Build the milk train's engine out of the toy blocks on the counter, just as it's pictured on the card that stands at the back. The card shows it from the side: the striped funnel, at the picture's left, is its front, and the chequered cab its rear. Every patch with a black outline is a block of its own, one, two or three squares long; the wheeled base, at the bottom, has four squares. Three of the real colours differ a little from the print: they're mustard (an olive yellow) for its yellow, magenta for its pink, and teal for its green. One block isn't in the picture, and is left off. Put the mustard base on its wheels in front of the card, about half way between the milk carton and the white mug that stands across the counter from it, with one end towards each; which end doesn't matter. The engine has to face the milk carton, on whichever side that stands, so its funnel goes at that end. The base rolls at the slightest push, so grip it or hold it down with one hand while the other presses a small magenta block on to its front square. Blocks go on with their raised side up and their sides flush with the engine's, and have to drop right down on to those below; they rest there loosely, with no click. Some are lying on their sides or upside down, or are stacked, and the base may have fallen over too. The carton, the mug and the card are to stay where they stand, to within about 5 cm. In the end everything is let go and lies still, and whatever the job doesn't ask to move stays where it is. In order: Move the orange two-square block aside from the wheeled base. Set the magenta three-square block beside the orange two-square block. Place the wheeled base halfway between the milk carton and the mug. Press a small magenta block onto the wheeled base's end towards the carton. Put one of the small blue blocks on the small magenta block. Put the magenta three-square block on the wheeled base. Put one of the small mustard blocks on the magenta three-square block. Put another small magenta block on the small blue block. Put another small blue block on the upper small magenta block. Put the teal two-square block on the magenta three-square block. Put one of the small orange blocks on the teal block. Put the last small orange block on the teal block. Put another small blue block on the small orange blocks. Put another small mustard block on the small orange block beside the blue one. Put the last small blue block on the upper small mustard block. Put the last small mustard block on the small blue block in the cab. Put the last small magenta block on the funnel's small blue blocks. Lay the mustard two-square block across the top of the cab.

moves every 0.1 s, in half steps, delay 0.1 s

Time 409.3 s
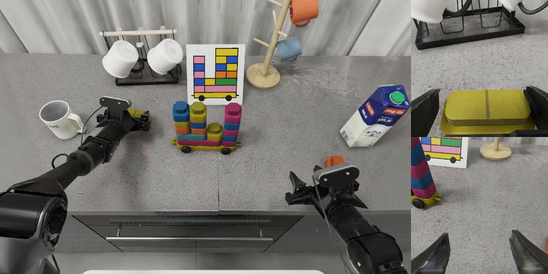C557 R562643320482544588598498521063 L444666382514543589599500484078

L500494498
L500496498
L500496498
L500496498
L500496498
L500496498
hold
L500498498500500500460
L500500498500500500460
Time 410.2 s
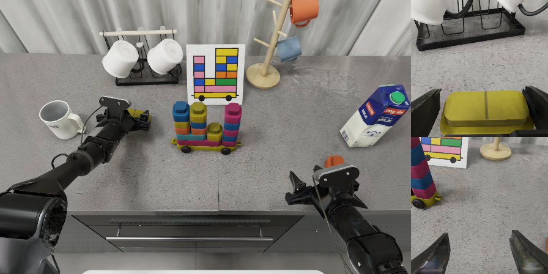C557 R562643320482544588598498521063 L444665382514543589599500485070

L500500498500500500460
L500500500500500500460
L500500500500500500460
hold
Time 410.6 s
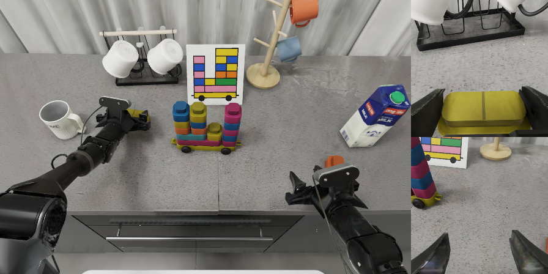C557 R562643320482544588598498521063 L444665382514543589599500485070

hold
L502478500
L502456500
L519446482496502499490
L538444464494506501490
L543456457494508501490
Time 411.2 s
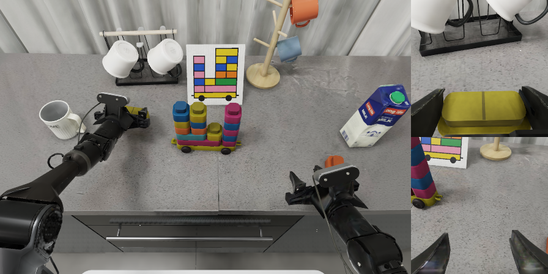C557 R562643320482544588598498521063 L447658379515544589599499484070

L546470445491508502490
L542484436489508503490
L544492428486508505490
L528500451489506503490
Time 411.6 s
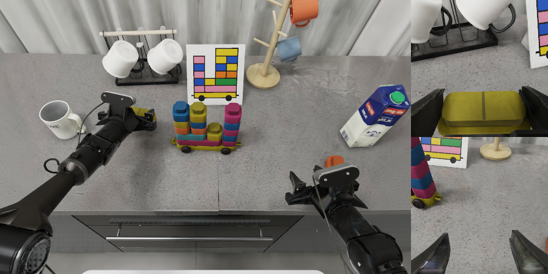C557 R562643320482544588598498521063 L455651369519545587598499478070

L527504449489504503490
L529506441486504505490
L534506426484506506490
L523508448488504507490
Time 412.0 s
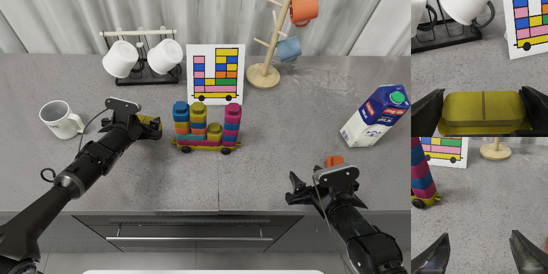C557 R562643320482544588598498521063 L460648360523549584597498475070

L522506450487502509490
L528506445487502511490
L533504432485502513490
L520510453487500511490
